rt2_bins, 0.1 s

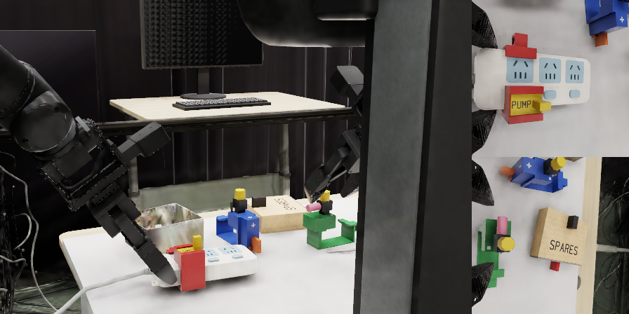R 264 -166 99, 65 6 -76, 10 -100 1, 70. L 231 150 25, -1 -57 -82, -100 2 0, 69. Camera -599 405 400, 89 -40 -21, -41 -91 0

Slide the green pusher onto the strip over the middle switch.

0 130 129 128 129 126 127 63 128 128 128 128 128 128 177
